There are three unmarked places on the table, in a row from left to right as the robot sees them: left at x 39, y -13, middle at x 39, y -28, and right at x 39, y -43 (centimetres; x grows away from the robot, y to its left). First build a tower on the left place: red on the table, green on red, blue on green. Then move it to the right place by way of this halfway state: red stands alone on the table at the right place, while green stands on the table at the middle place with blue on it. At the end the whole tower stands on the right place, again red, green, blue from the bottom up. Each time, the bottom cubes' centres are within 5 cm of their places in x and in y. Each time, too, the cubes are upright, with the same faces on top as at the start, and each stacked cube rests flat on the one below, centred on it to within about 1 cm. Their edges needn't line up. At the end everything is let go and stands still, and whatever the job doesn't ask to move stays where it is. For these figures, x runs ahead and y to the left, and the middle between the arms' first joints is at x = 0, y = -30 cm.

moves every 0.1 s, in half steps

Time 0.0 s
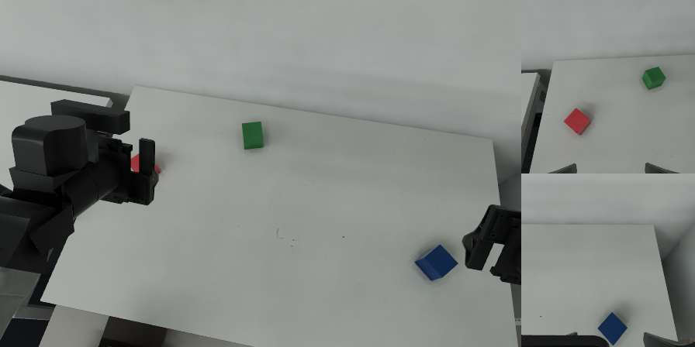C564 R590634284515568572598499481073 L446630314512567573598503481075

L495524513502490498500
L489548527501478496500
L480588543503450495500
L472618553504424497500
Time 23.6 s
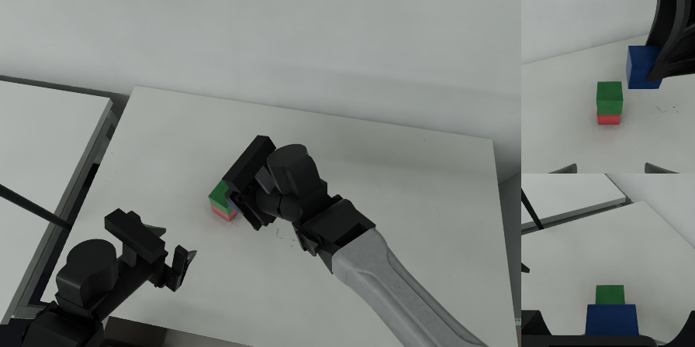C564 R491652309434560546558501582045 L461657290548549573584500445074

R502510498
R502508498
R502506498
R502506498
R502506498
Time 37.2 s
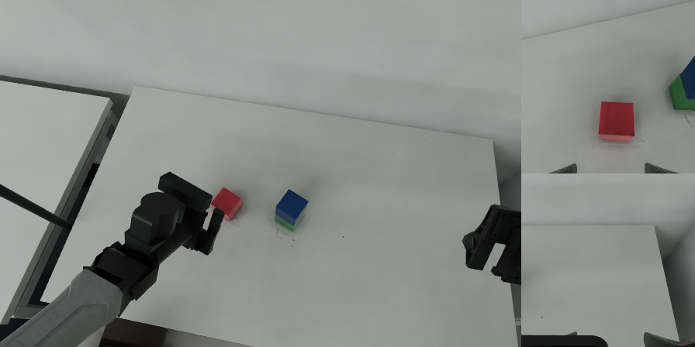C564 R590634284514568572598500481073 L469672306538563567587501450074

L515472501505514497500
L513470503507510494500
L511472504507506494500
L509474504507506496500
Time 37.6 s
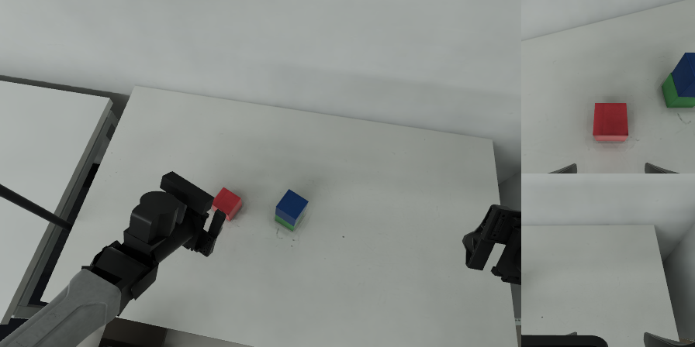C564 R590634284514568572598500481073 L471671305541563566584500446074

L507478505507504496500
L503484505
L502494502
L502498502
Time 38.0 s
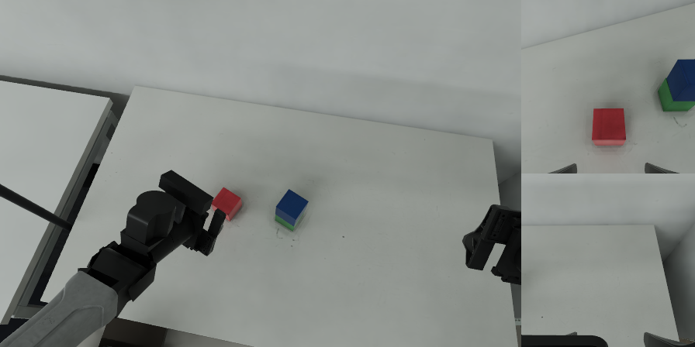C564 R590634284514568572598500481073 L471668305543561566584501445074

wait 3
L511508522
L521520541
L532538557
L538554564
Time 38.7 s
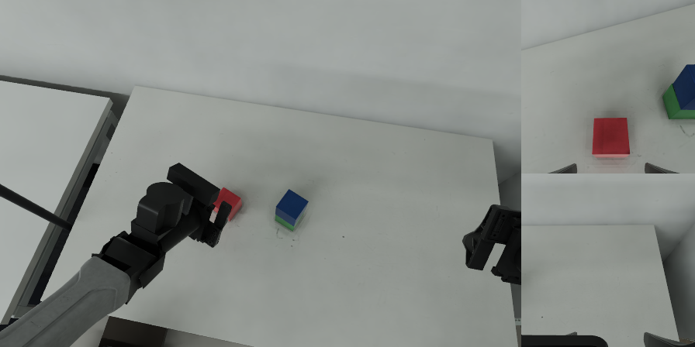C564 R590634284514568572598500481073 L474672311543562566584500445074

L534560556
L533556550
L528542535
L524530526505500497500
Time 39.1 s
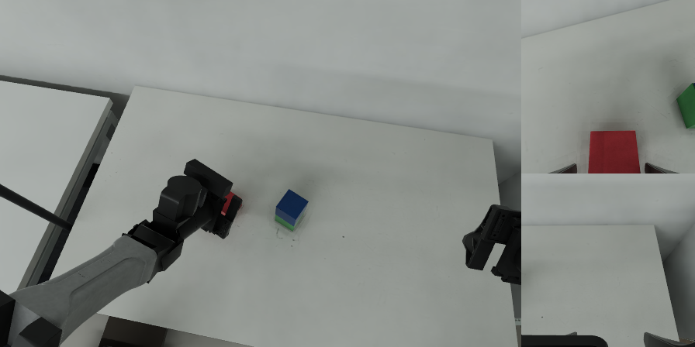C564 R590634284514568572598500481073 L478682317543563565583500445074

L516514517505500497500
L511508512
L507508507
L505510503
